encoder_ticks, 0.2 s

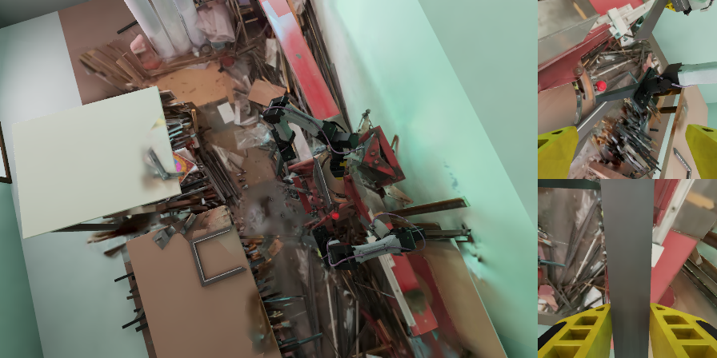R joints -7 78 77 -83 6 -115, 231 -355 187, 7 -12 -99, 95 31 3, 27. L joints -44 70 58 -32 37 -27, 163 6 226, -1 -83 -56, -55 -46 70, 87. Camera -248 -97 1397, 7 17 -98, 93 -36 0
1974,2938,2920,1100,2119,738,27,1542,2842,2707,1684,2469,1741,87

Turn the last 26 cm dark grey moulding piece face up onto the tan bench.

2073,2774,2826,1131,2204,772,0,1525,2890,2729,1714,2497,1776,86
